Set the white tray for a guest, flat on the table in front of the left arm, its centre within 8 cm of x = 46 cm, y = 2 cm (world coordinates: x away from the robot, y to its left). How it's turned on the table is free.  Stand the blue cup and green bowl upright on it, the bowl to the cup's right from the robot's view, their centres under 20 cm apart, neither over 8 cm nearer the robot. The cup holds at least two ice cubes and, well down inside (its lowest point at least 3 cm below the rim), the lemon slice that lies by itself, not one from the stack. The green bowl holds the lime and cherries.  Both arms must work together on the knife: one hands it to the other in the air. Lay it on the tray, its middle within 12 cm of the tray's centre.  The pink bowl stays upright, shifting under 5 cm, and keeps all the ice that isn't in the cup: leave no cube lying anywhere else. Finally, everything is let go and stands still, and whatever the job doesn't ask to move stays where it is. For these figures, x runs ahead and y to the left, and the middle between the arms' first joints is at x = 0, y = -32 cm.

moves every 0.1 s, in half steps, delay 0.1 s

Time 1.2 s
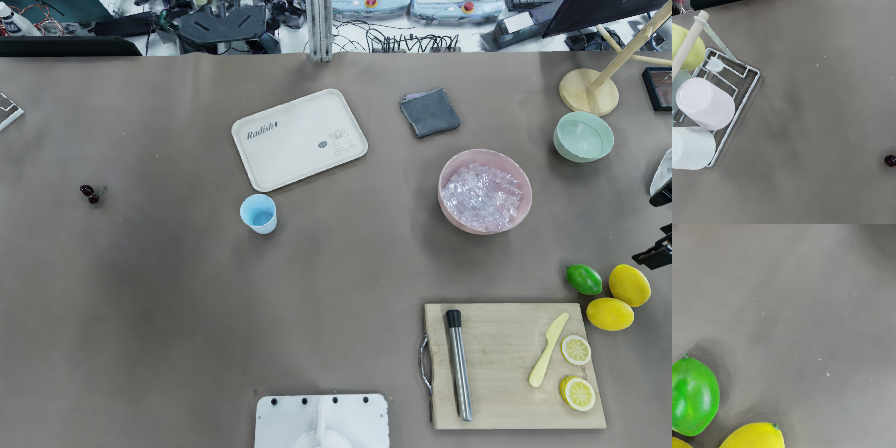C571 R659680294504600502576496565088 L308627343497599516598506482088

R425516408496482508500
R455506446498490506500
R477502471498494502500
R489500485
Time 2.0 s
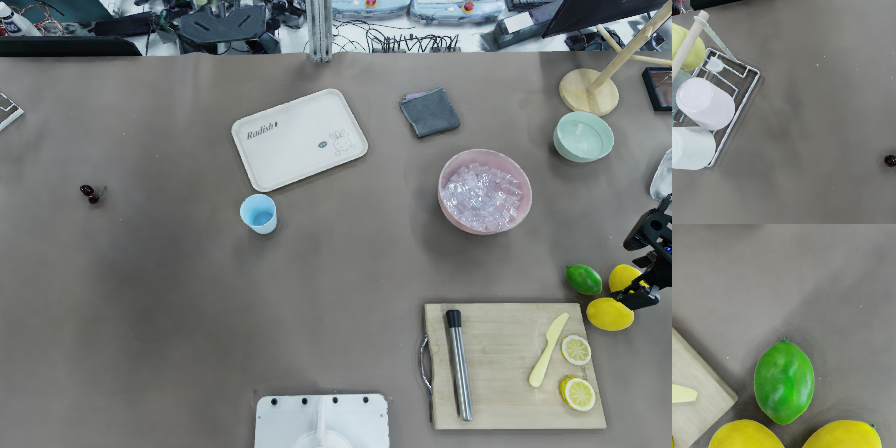C571 R647683280500600500569500573088 L308628343497599516598506482088

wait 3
R492506506
R481512511502502502500
R473520515
R473520515
R469524516500504500491
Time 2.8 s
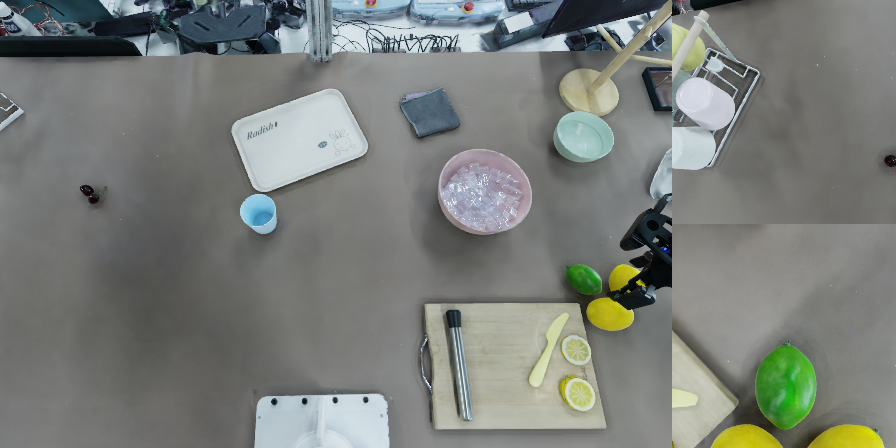C571 R646684281500600500569500572088 L308628343497599516598506482088

R469524516500504500491
R467526516500504500491
R469524516
R471526515500502500494
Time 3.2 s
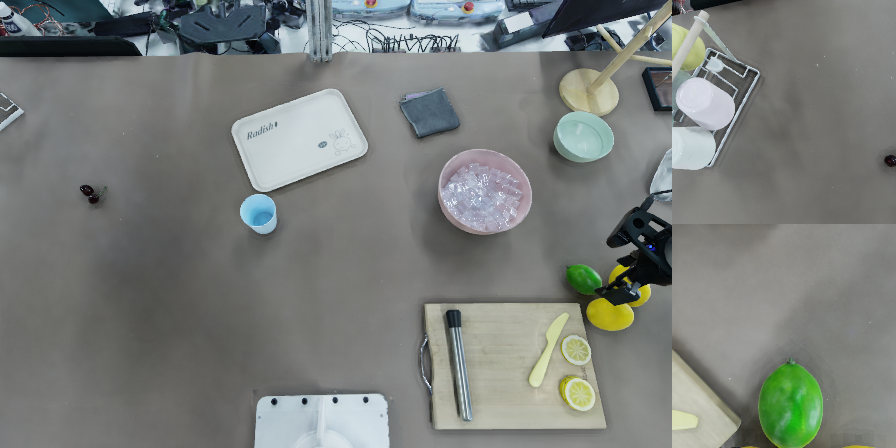C571 R642687283500600500570500571080 L308628343497599516598506482088

R475528513
R479528511
R481528511
R484522509
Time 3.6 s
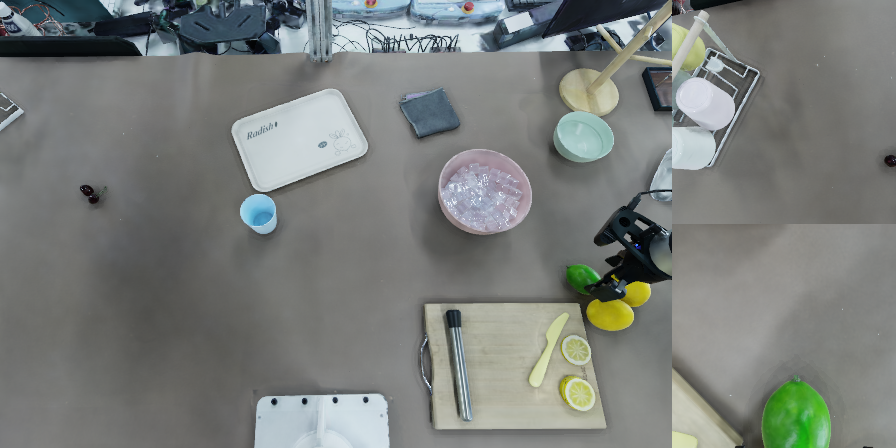C571 R640690284500600500571500571077 L308628343497599516598506482088

R488522505
R492520504
R494520502
R496520502
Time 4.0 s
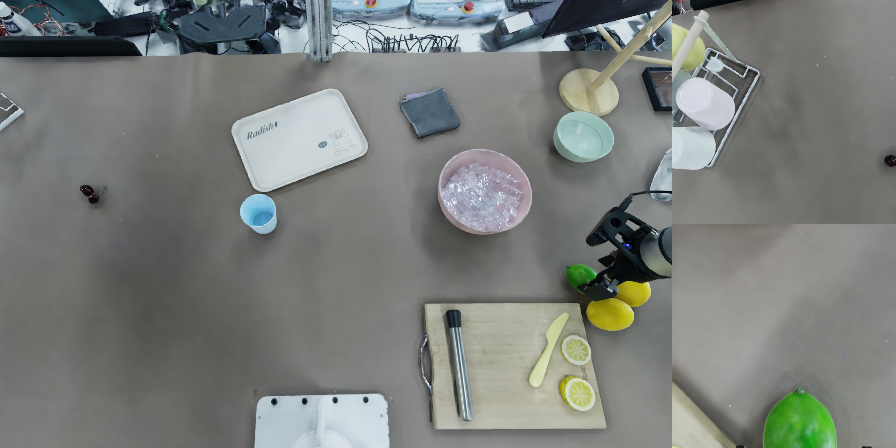C571 R638692285500600500571500571076 L308628343497599516598506482088

R498520502
R498518502
R498516502
R498514502
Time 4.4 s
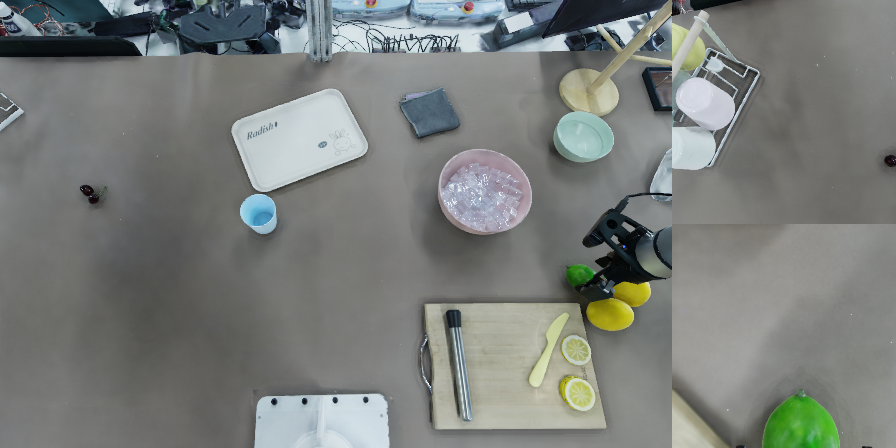C571 R638695285500600500571500571076 L308628343497599516598506482088

R498514502
R498512502
R498512502
R498512502
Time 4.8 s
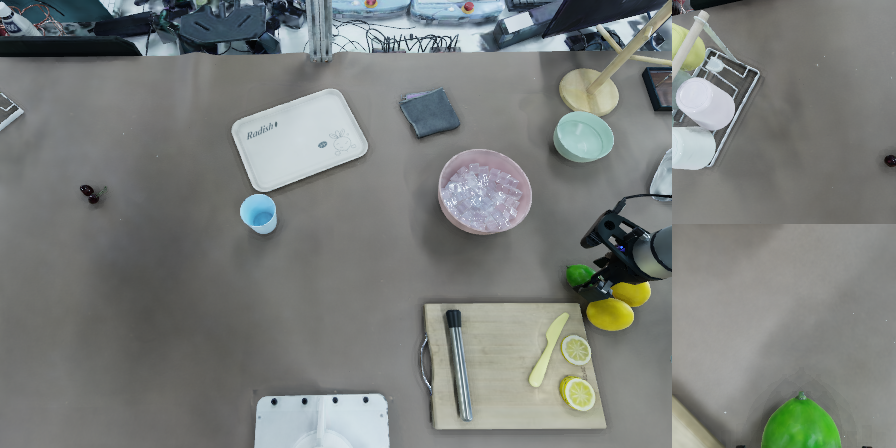C571 R638696285500600500571500571076 L308628343497599516598506482088

R498510502
R498510502
R496510502
R496510502
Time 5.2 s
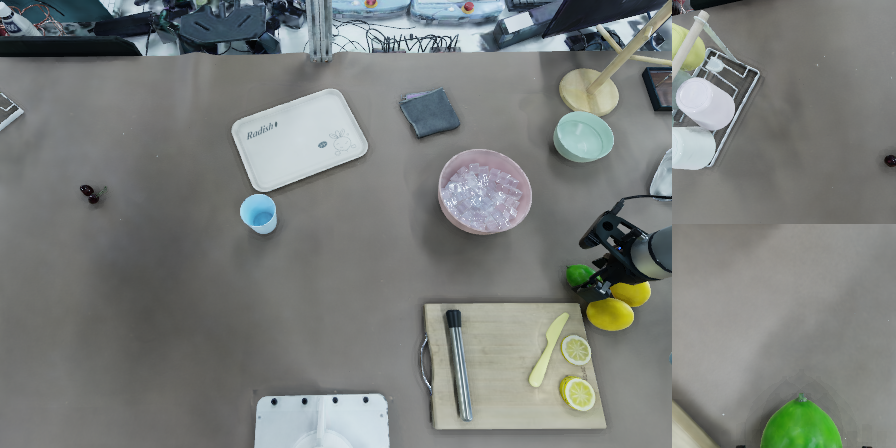C571 R638697285500600500571500571076 L308628343497599516598506482088

R496510502
R498510502
R498510502
R498510502
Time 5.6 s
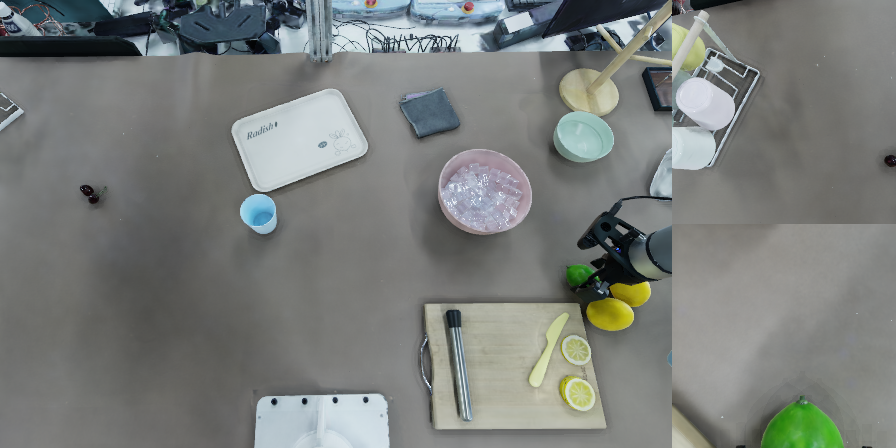C571 R638698285500600500571500571076 L308628343497599516598506482088

R498508502
R498506502
R498504502
R498504502
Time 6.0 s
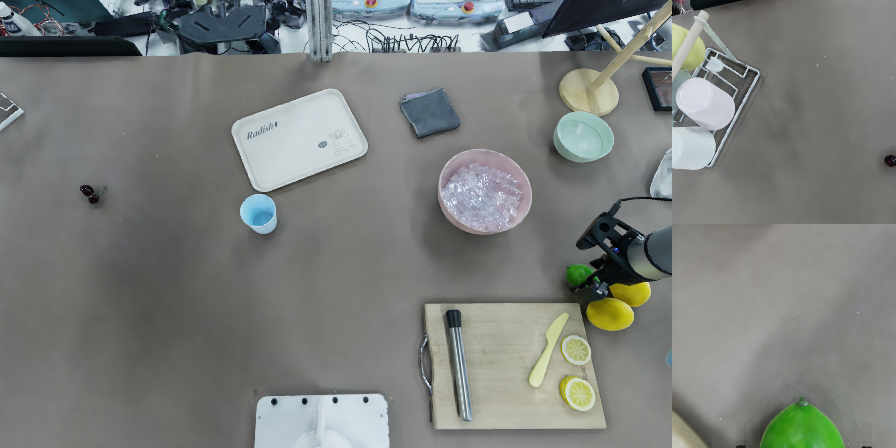C571 R638699285500600500571500571076 L308628343497599516598506482088

hold
hold
hold
hold
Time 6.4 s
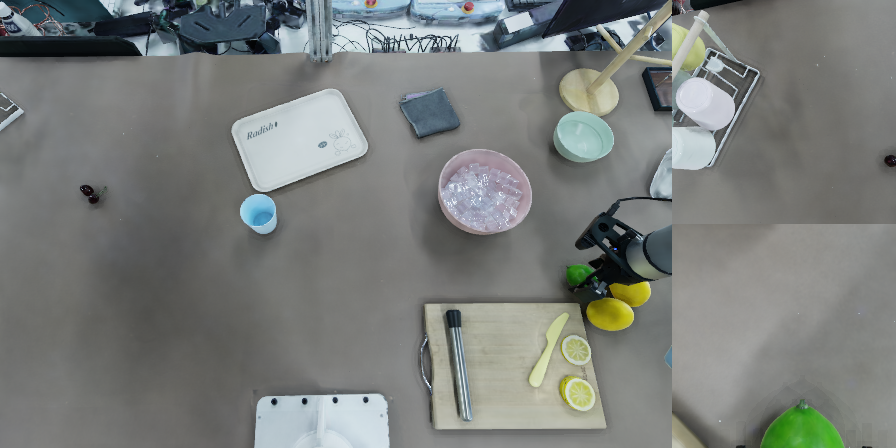C571 R638700285500600500571500571076 L308628343497599516598506482088

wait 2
R500498500500502500460
R500498500500502500460
R500498500500502500460
hold
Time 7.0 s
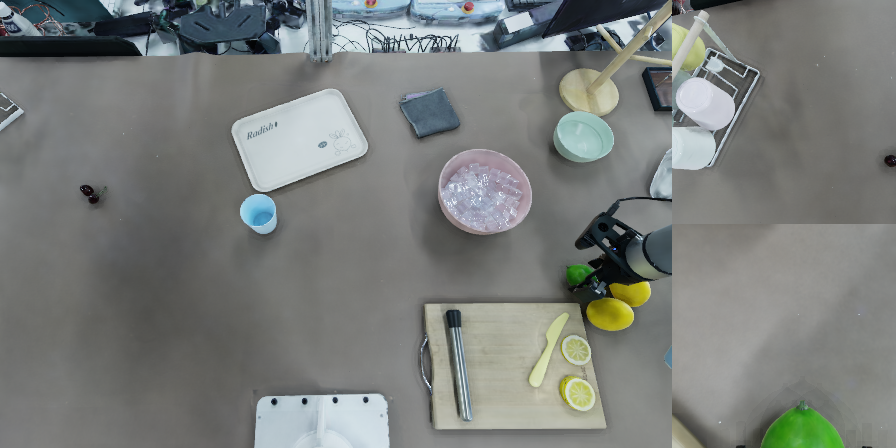C571 R638700285500600500571500571072 L308628343497599516598506482088

R500498500500500500460
R500498500500500500460
R500482500500500500460
R500464498500500500460
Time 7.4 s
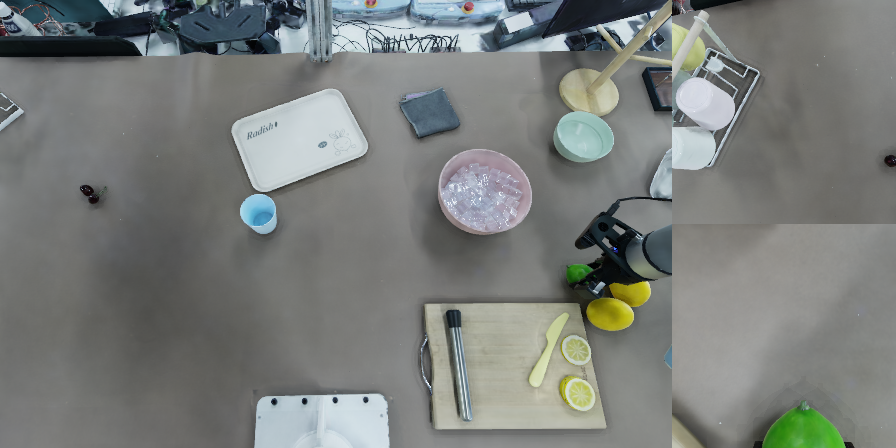C571 R638699285500600500571500570054 L308628343497599516598506482088

R502442498500492500490
R502422498500486498490
R502416498500480498490
R502414498500476498490
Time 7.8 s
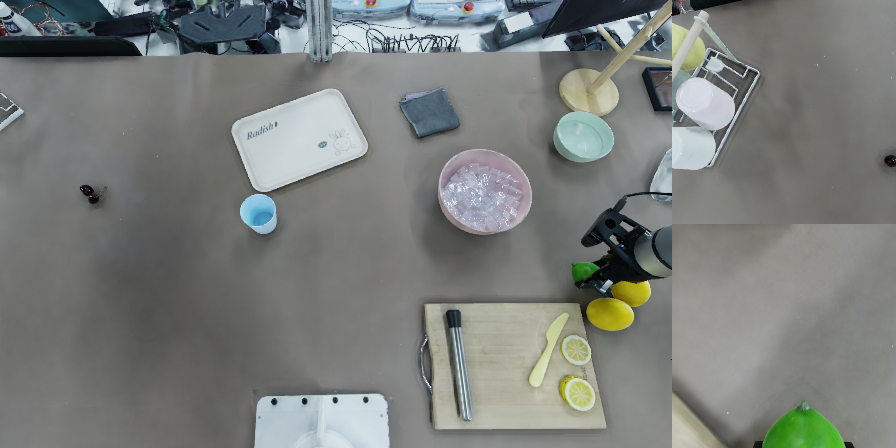C571 R638693285500600500569500572054 L308628343497599516598506482088

R502436498498480498490
R502458498498486498490
R500478498500492498490
R500490500
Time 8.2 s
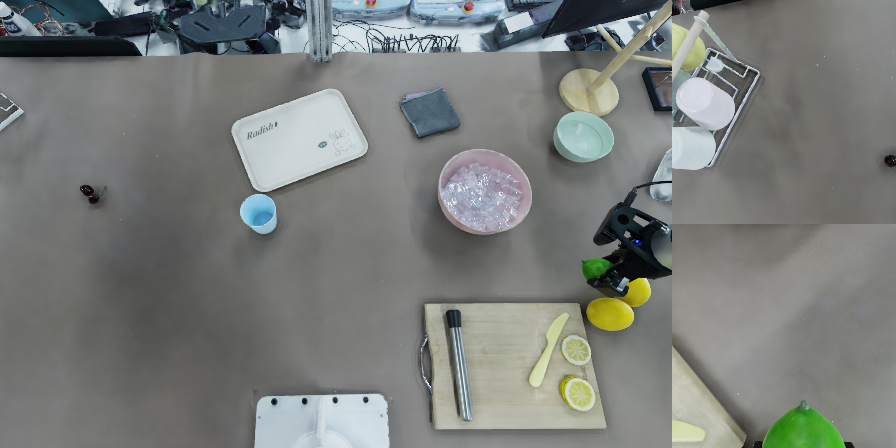C571 R638685285501600500563499577054 L308628343497599516598506482088

R500496500
hold
hold
hold
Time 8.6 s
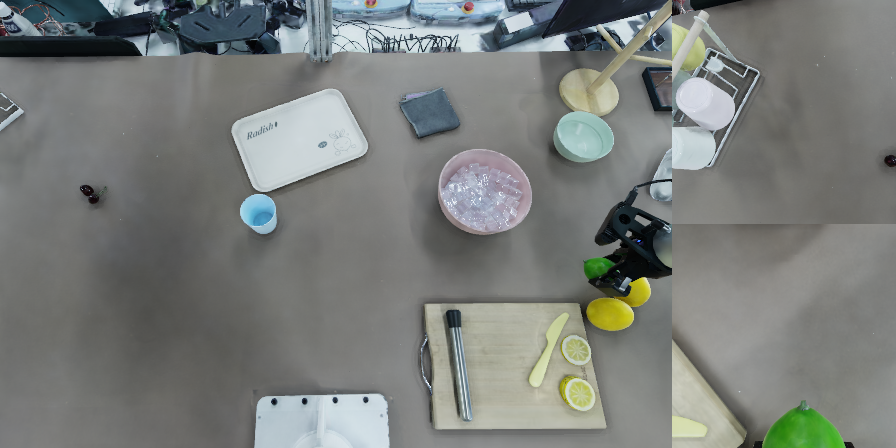C571 R638684285502600500562499578054 L308628343497599516598506482088

hold
R500502502
R502504508500496500490
R505506520500490500490
R506510536500484498490
R509512555500476498490
R510514571502470496490
R513514587502464496490
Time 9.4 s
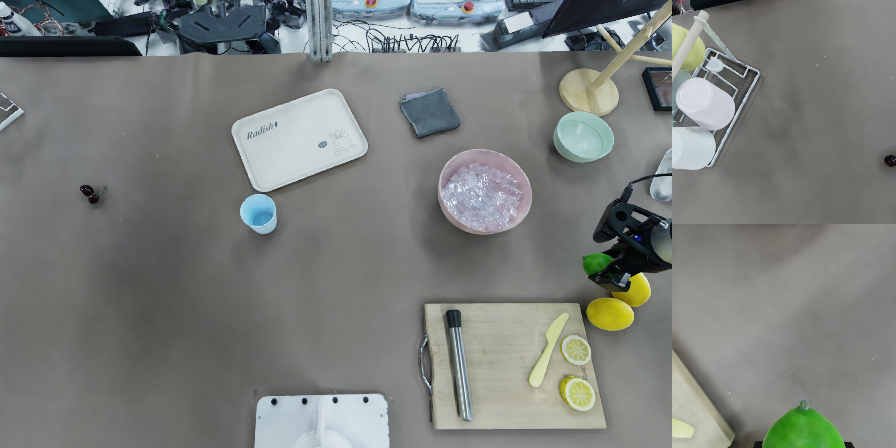C571 R639685289502600501557498582054 L308628343497599516598506482088

R517512601502458496490
R518510615502454494490
R521506627502448494490
R523500637500444492490
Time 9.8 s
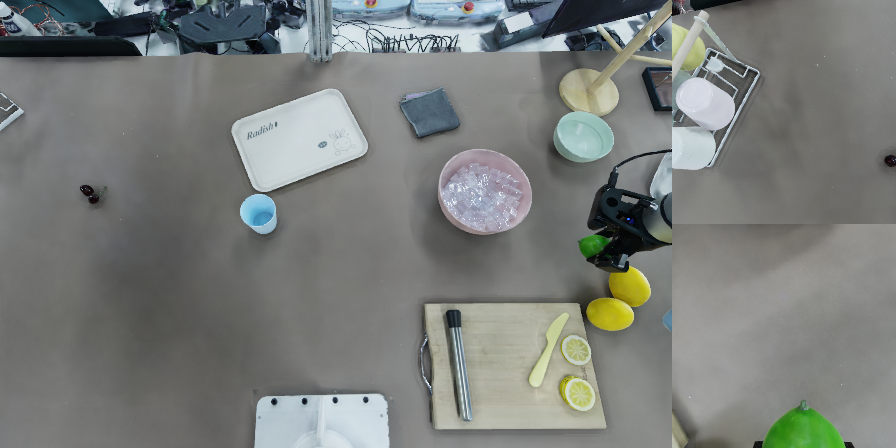C571 R640687300504600502542496590054 L308628343497599516598506482088

R524494645500442492490
R526486654500440492490
R526476660500438492490
R528468664498436492490
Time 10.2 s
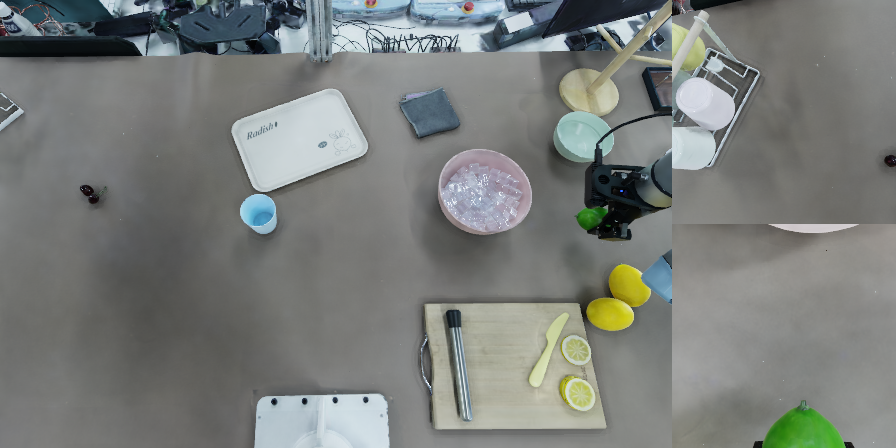C571 R643686317507600504519495598054 L308628343497599516598506482088

R528458664498436492490
R530448664498436492490
R530440660498438492490
R532432656498440494490
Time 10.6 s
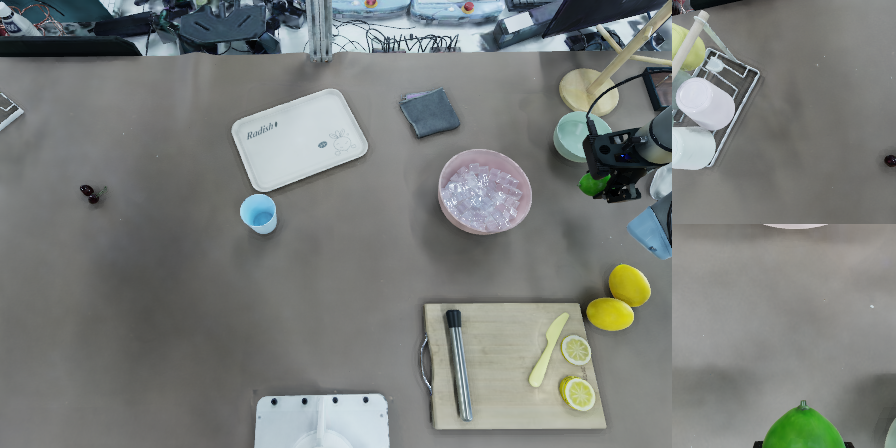C571 R647682337509599505492495600054 L308628343497599516598506482088

R532428650496442494490
R531424642496444494490
R529422630496448494490
R528422620496452494490
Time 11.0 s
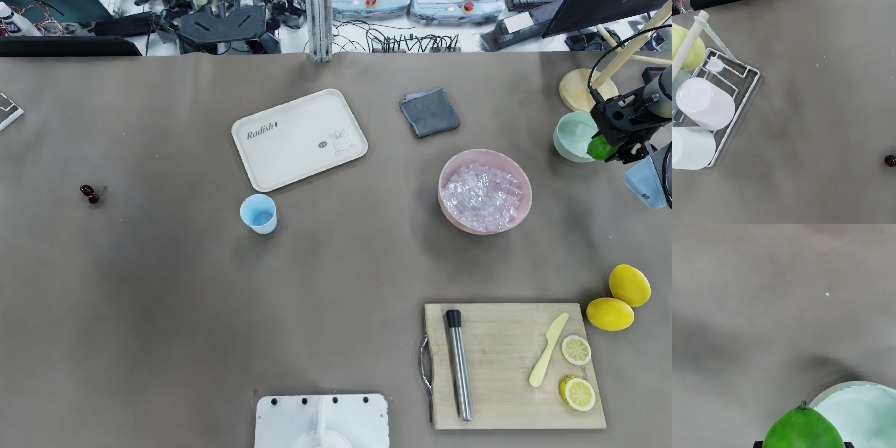C571 R650674355510599507468497595054 L308628343497599516598506482088

R527424606498456496490
R523428591498462496490
R520436577498468498490
R515448561498474498490
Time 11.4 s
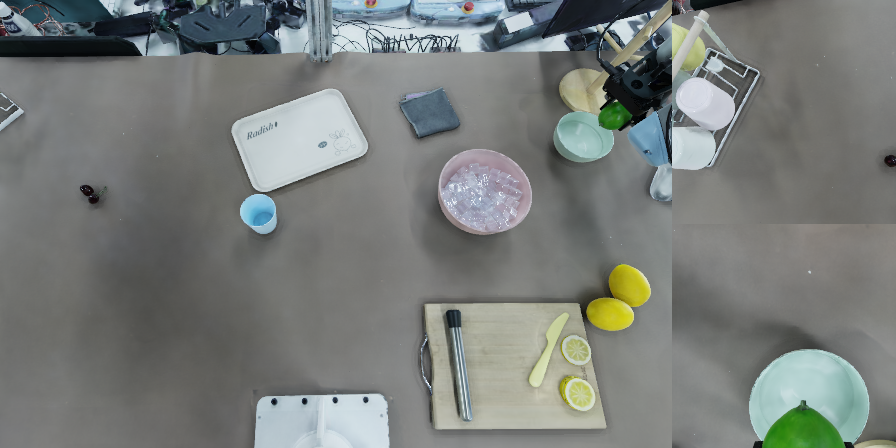C571 R654666367511599507450499587054 L308628343497599516598506482088

R512460545498482498490
R506474530500488498490
R503484518
R501490510
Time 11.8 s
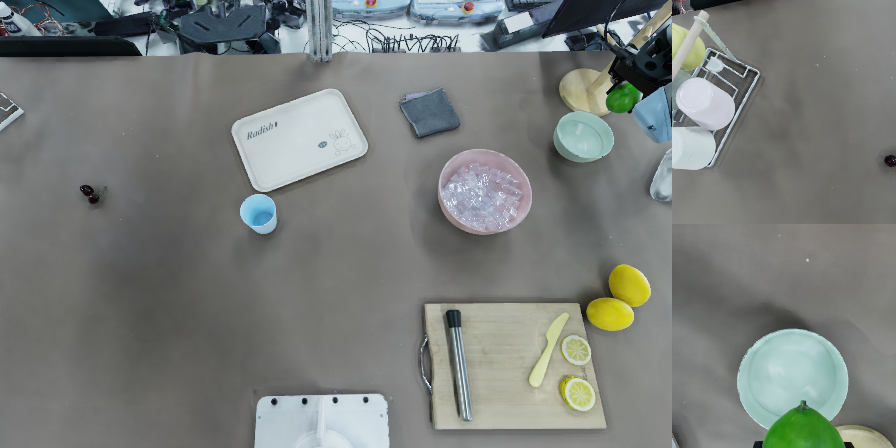C571 R655661373512599508443500582054 L308628343497599516598506482088

R502494506
R502494504
R502494504
R500496504
R500496504
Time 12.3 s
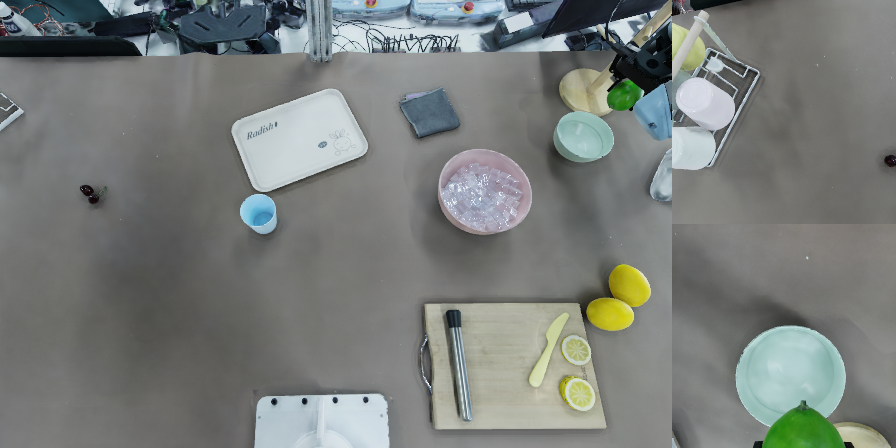C571 R655660374512599508442500581054 L308628343497599516598506482088

hold
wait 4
R498514496
R498526496
R496536494
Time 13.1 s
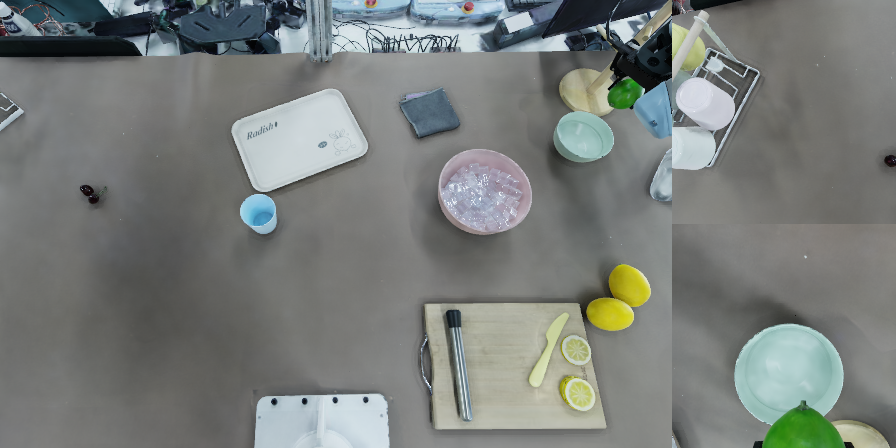C571 R655660375512599508442500581054 L308628343497599516598506482088

R496540494
R498544492
R498548492
R498550492
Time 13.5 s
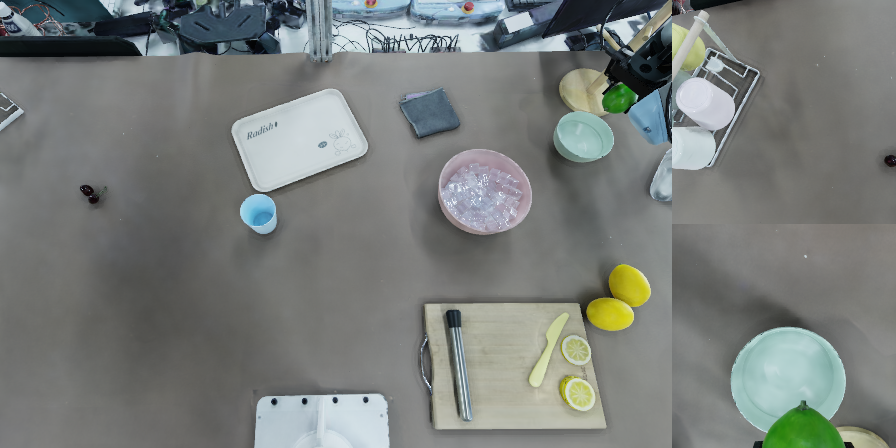C571 R655664374512599509442500581054 L308628343497599516598506482088

R498548492
R496548492
R496550492
R496552492
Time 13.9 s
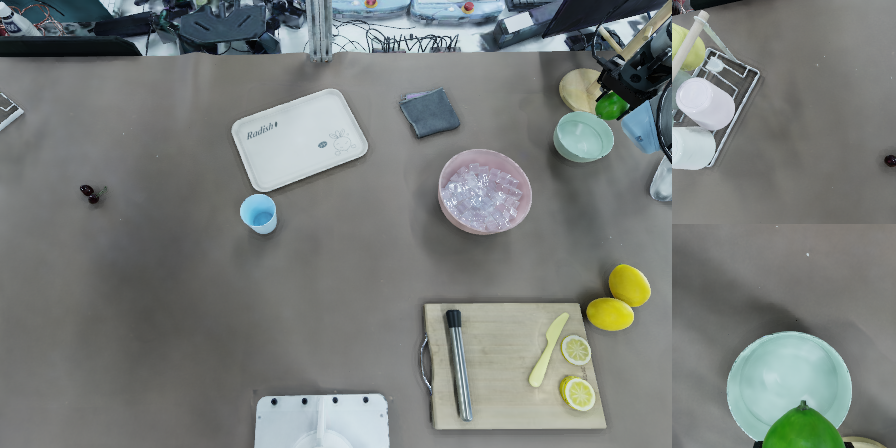C571 R654669374512599509442500581054 L308628343497599516598506482088

R496548492
R498548492
R498550492
R498552492
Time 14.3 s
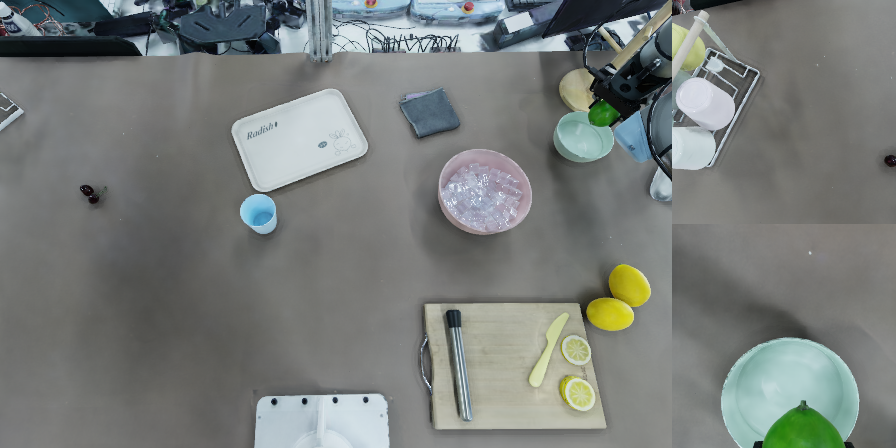C571 R654674373512599509442500581054 L308628343497599516598506482088

R498548492
R496548492
R496548492
R496550494
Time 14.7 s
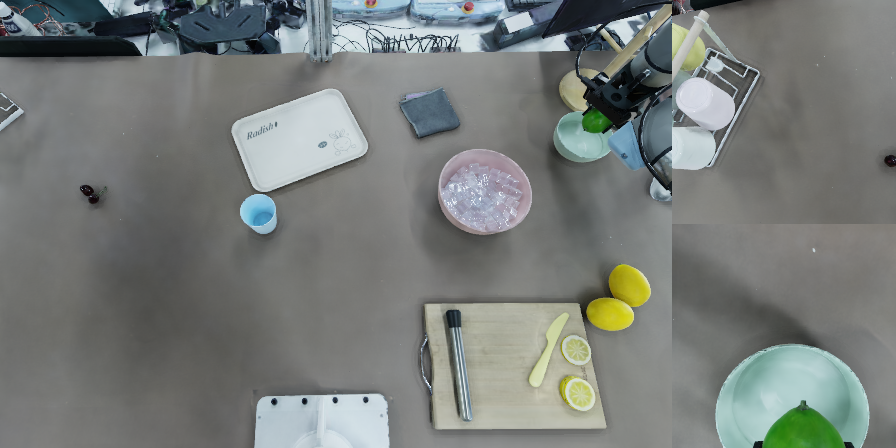C571 R654680373512599508442500581054 L308628343497599516598506482088

R496546494
R496544496
R496540496
R496538498
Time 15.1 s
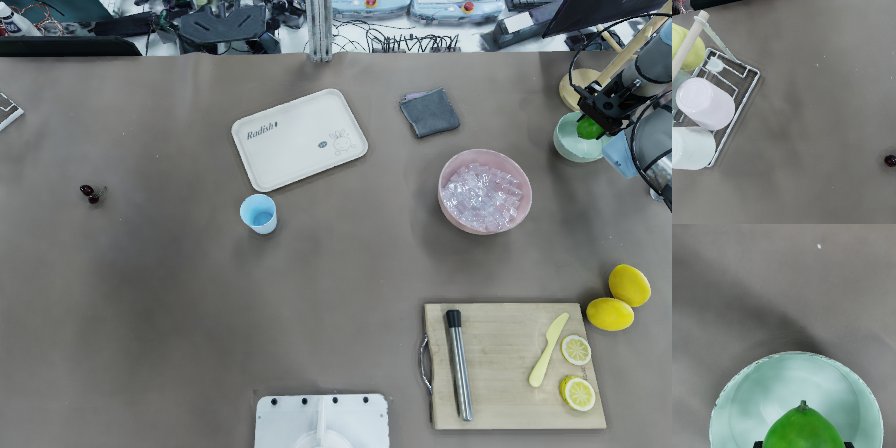C571 R654685372512599508442500582054 L308628343497599516598506482088

R496534498
R496532498
R496528498
R496526498
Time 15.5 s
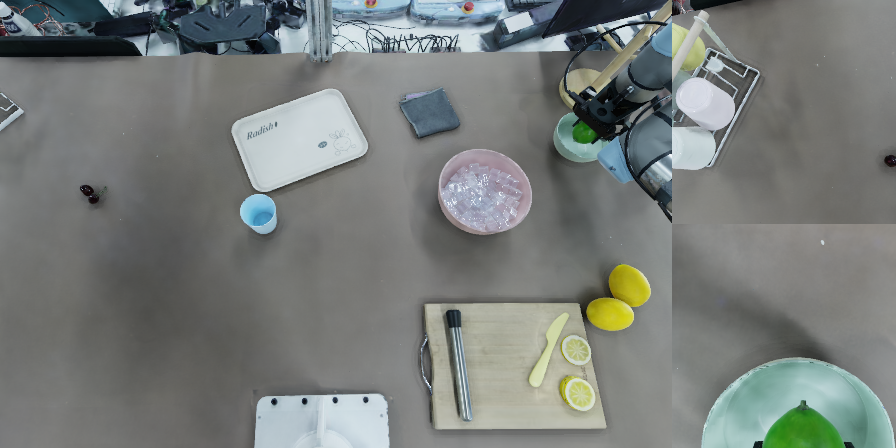C571 R654689372512599508442500582054 L308628343497599516598506482088

R498524500
R498522500
R498522500
R496518500
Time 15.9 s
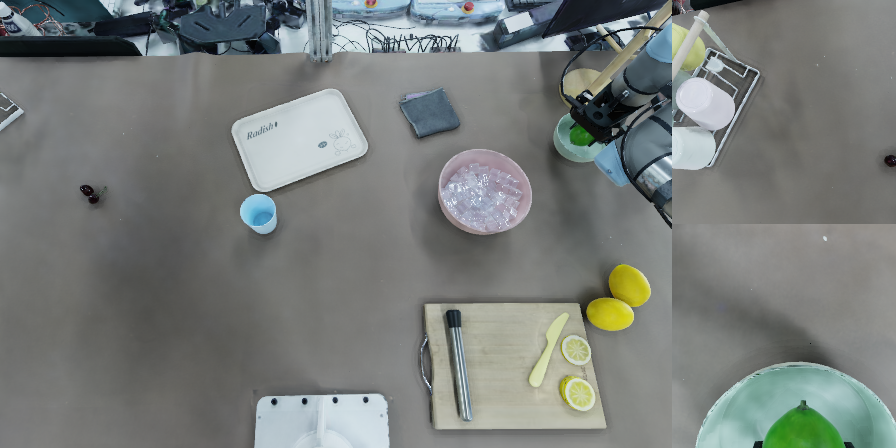C571 R654692372512599508442500582054 L308628343497599516598506482088

R496516498
R496514498
R498514498
R498514498
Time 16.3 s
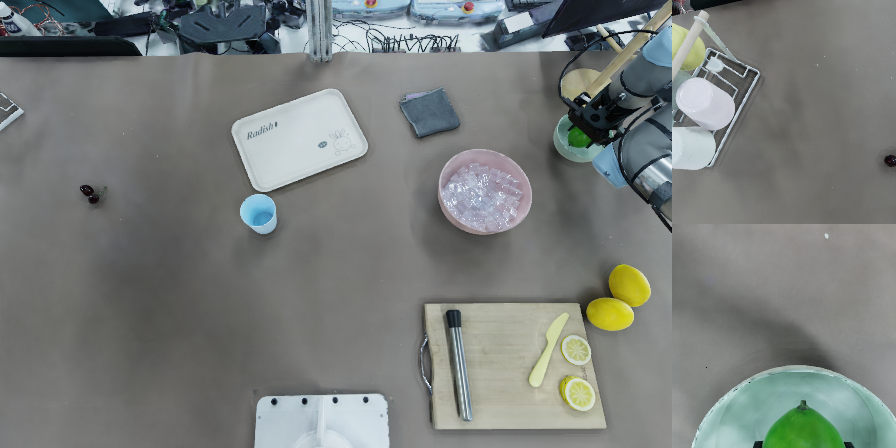C571 R653694372512599508442500582054 L308628343497599516598506482088

R498512500
R498512500
R496512500
R496510500
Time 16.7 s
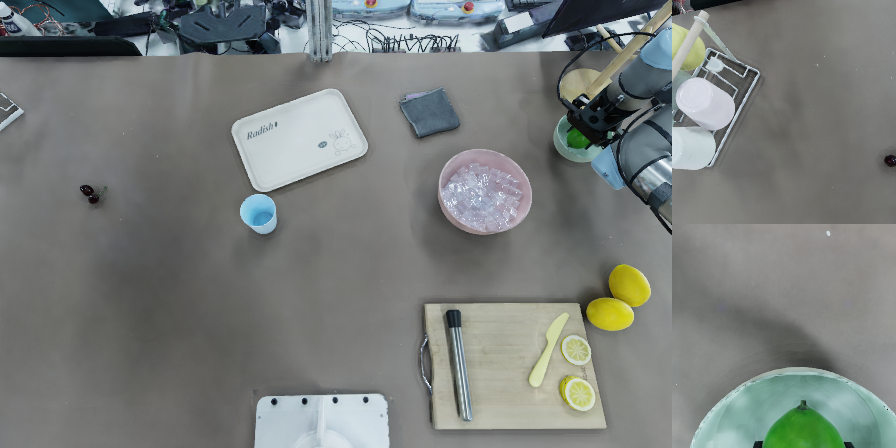C571 R654695372512599508442500582054 L308628343497599516598506482088

R496510498
R496510498
R498510498
R498512500
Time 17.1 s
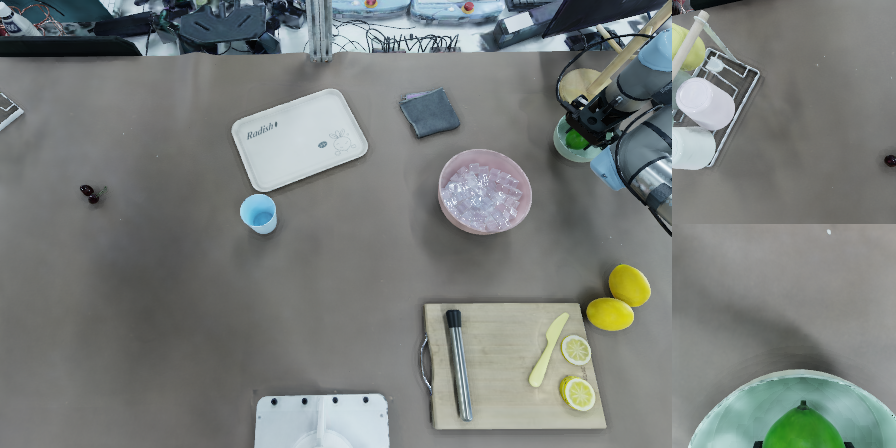C571 R653696372512599508442500582054 L308628343497599516598506482088

R498512500
R498512500
R496508500
R496506498
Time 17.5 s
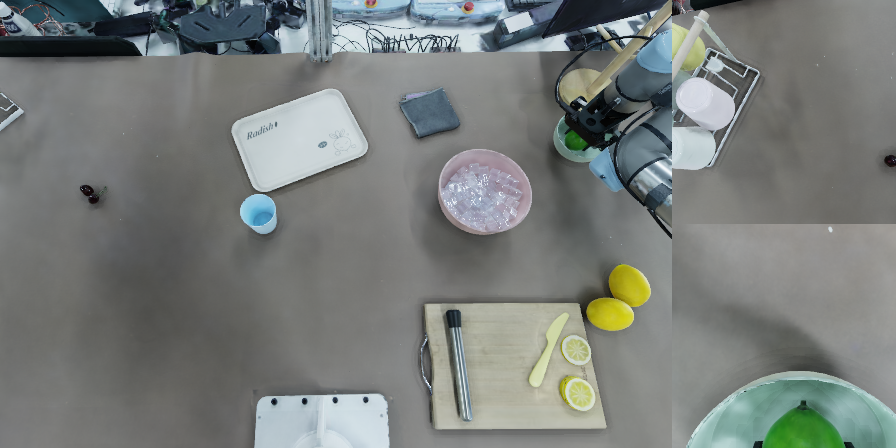C571 R654697372512599508442500582054 L308628343497599516598506482088

R496504498
R496504498
hold
hold
hold
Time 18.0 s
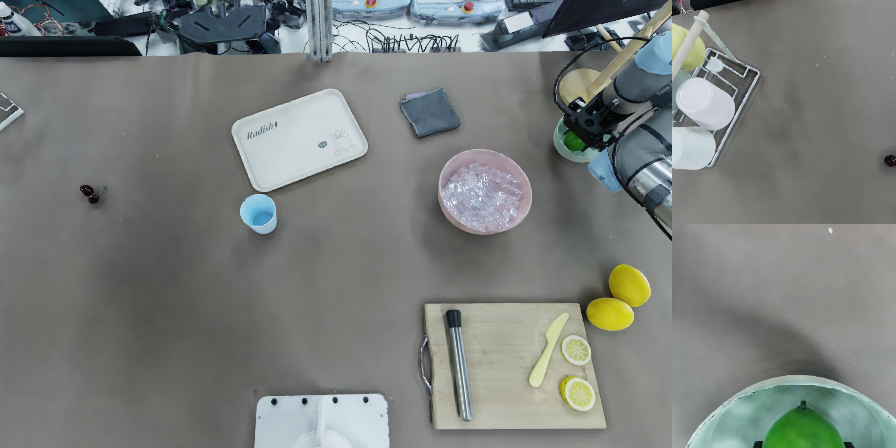C571 R653698372512599508442500581054 L308628343497599516598506482088

hold
hold
R502498500500502500514
R502498500500502500511
R504472498500502500511
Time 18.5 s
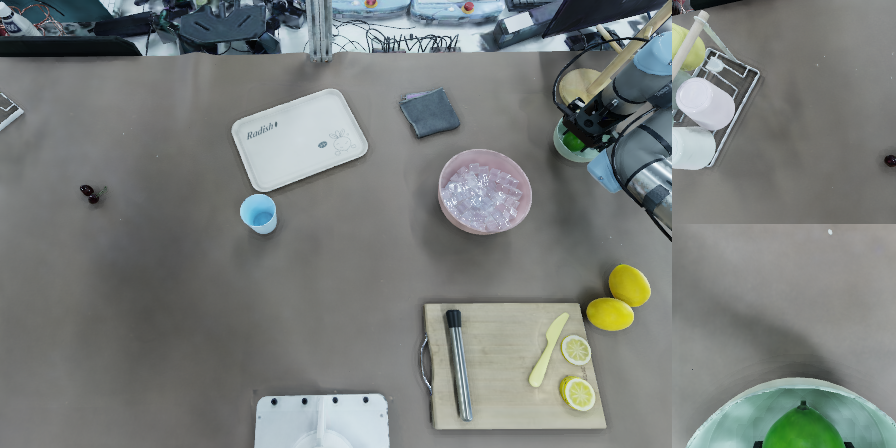C571 R653698372512599508442500581054 L308628343497599516598506482088

R506446496500500500511
R521426479507500512496
R536414462515498527484
R551412445520496537470
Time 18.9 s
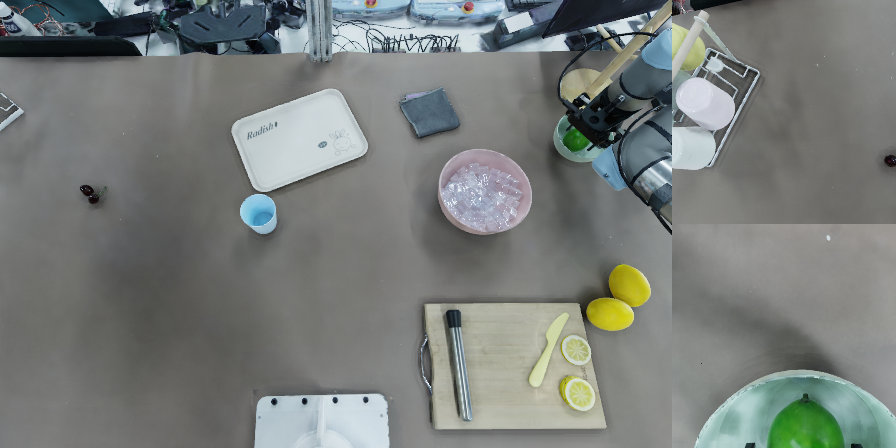C571 R654693371510599509442499582065 L308628343497599516598506482088

R560412431526496545470
R560422431526496545470
R555430435524496541476
R539450452518498531485
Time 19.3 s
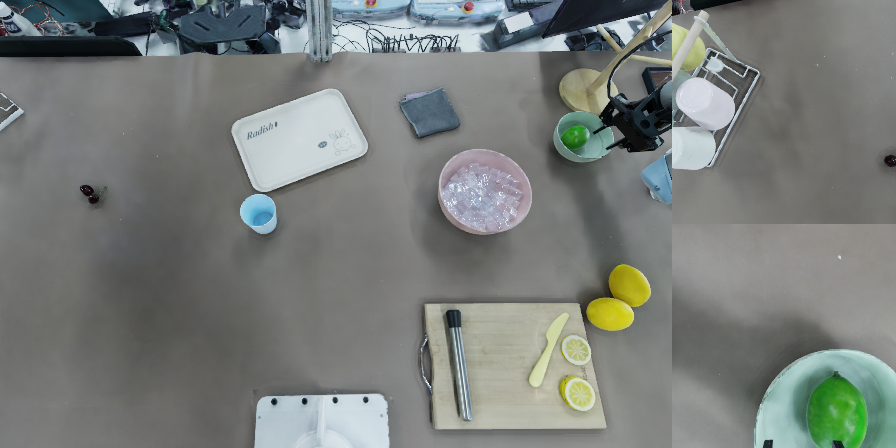C571 R660683364493598518443481580038 L308628343497599516598506482088

R526466467511498521491
R513480481507498510500
R507490490504500506500
R504494496
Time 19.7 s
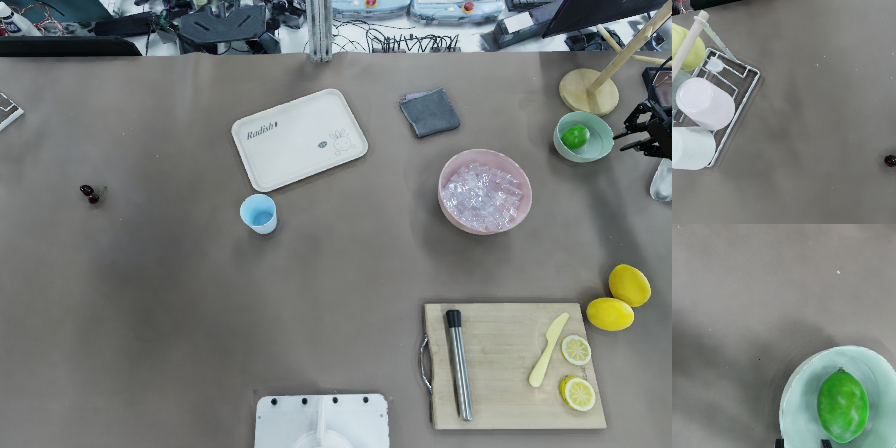C571 R664679359483596524445471578026 L308628343497599516598506482088

R502496498
hold
hold
hold
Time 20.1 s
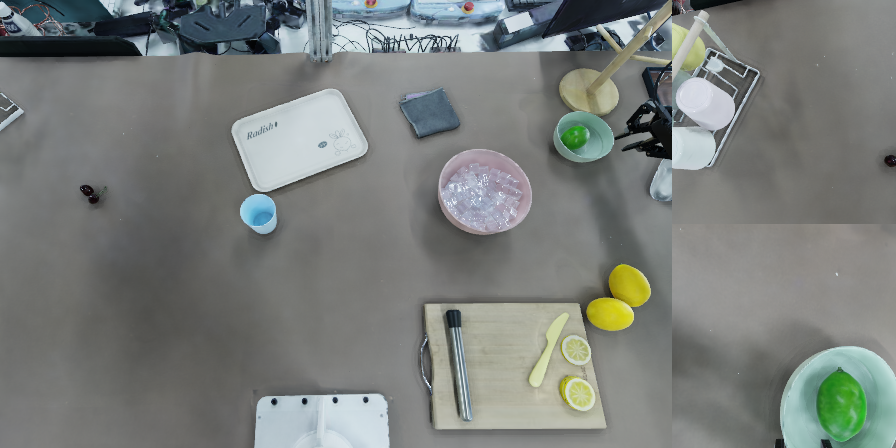C571 R664678358482595525445470578026 L308628343497599516598506482088

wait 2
L502500502
L504502504500498500500
L509506511500494500500
L517510517500490500500
L527514527500486500500
L536518534498480500500
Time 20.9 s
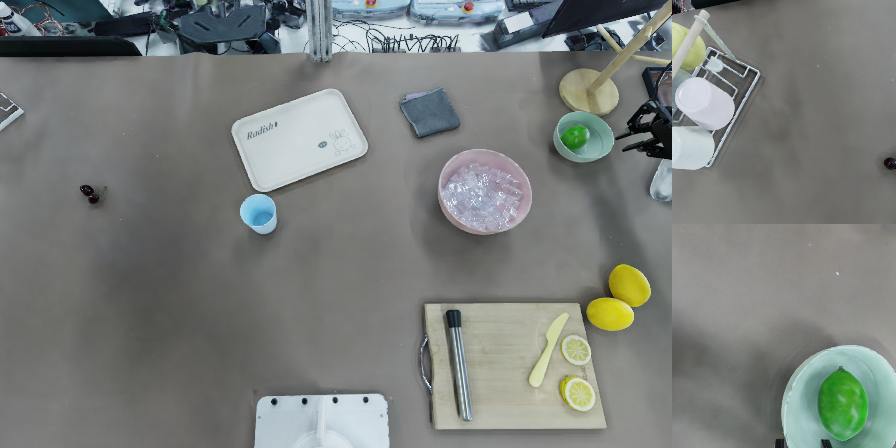C571 R665678358482595525445470578026 L309628344497599515599506484088

L544522542498476498500
L554526549498472498500
L563530553498468498500
L573534560498464498500
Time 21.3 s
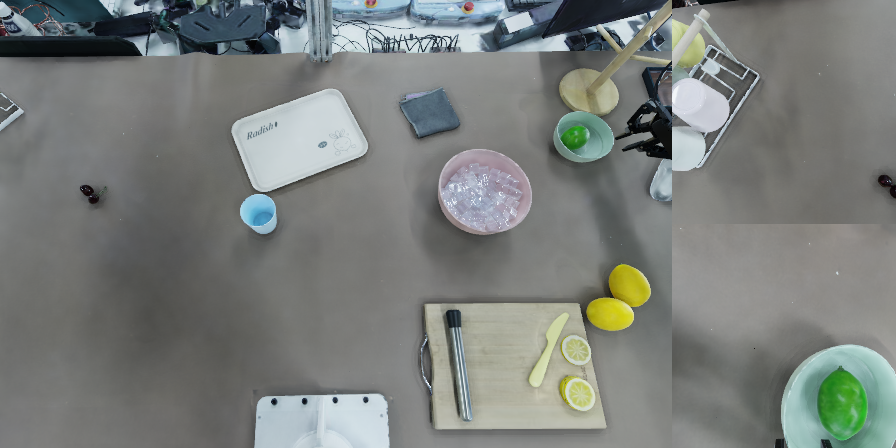C571 R664678358482595525445470578026 L314631348496599514600505493088

L583540562500460498500
L593544567500456498500
L605548570500454498500
L615550570500450498500
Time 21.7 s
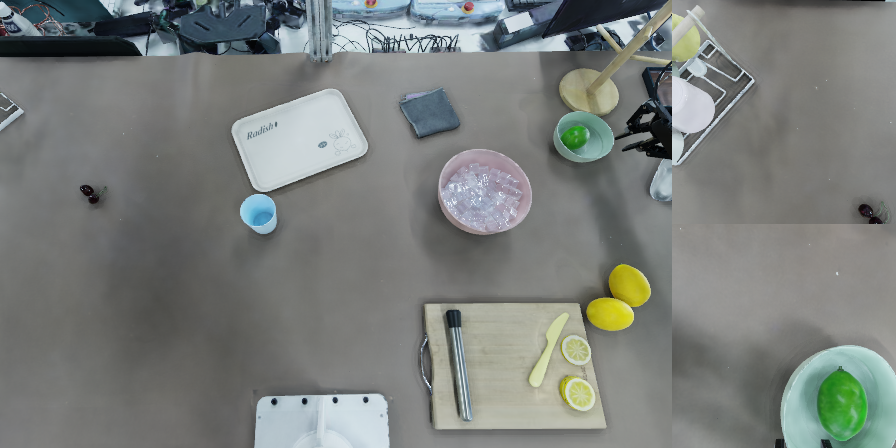C571 R664678358482595525445470578026 L323635355495599513599504510088

L624554571500448498500
L634558571500446498500
L645560568502444496500
L655564566502442496500
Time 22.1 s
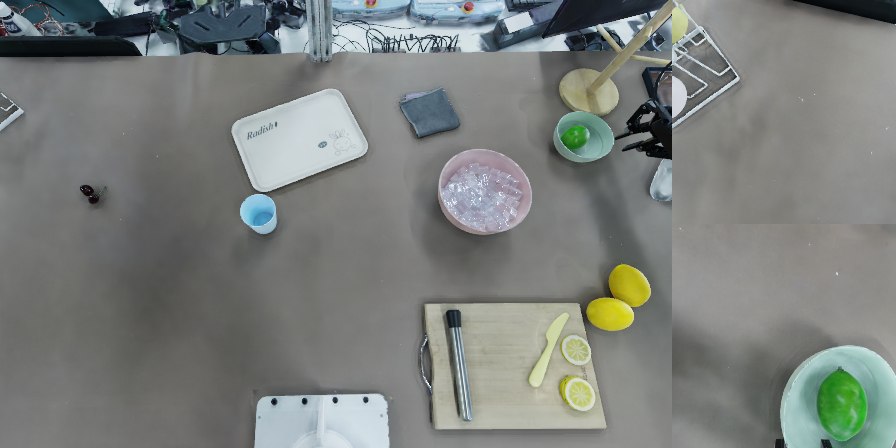C571 R664678358482595525445470578026 L337642364493599512595503531088

L665566563502440496500
L673568557504438496500
L684568552504436496500
L690570546504436496500
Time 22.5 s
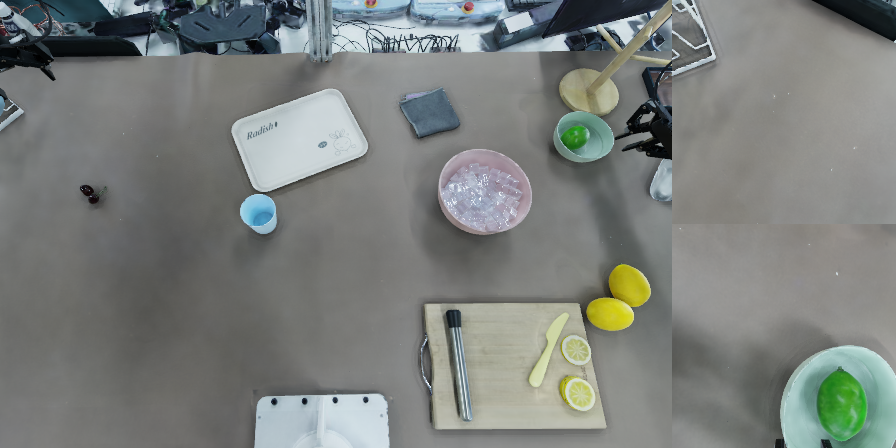C571 R664678358482595525445470578026 L356649372492599511584501554088

L698570538504434494500
L703570531504434494500
L709570523506434494500
L712570515506434494500
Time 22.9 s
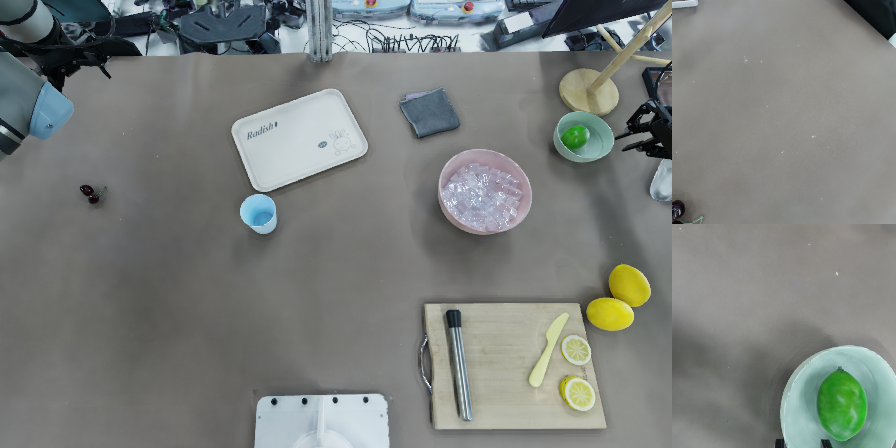C571 R664678358482595525445470578026 L379658376491599510567499575088

L716568507506436492500
L716566499506436492500
L717564491506436492500
L715560483506438492500
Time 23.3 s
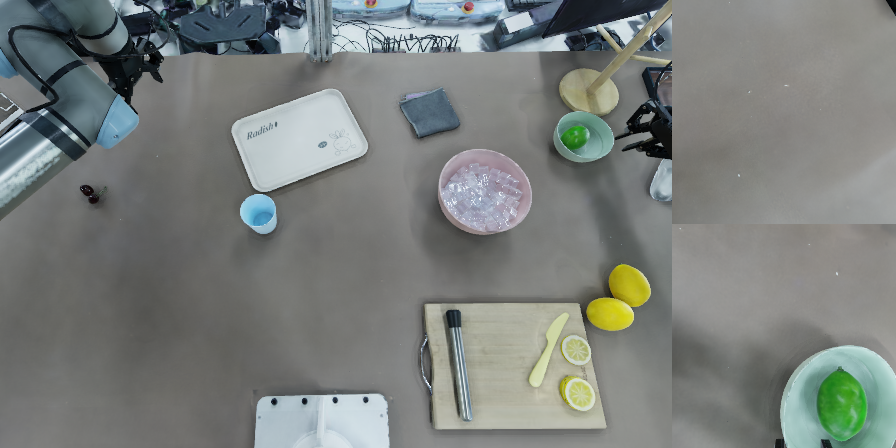C571 R664678358482595525445470578026 L405666378491599510544495590088

L714558475506438492500
L710554467505440490500
L706550461505442490500
L699546456505444490500
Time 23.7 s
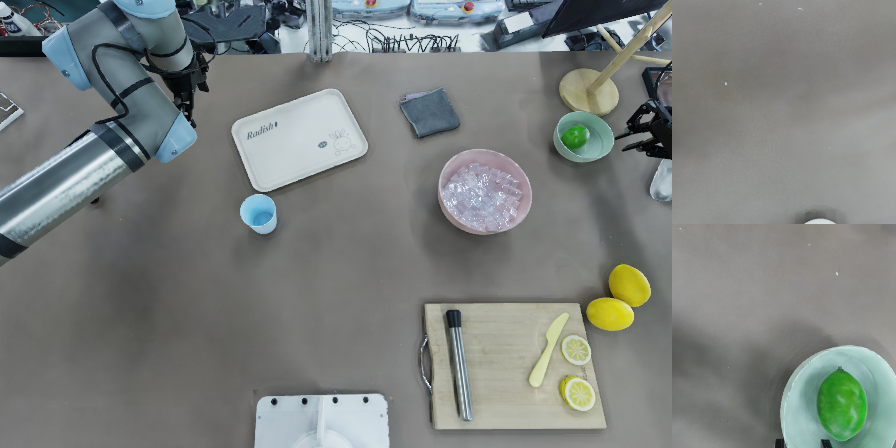C571 R664678358482595525445470578026 L430673375491599510519492598088

L693542452505446490500
L683538449504448492500
L675534447504450492500
L663530446502452492500
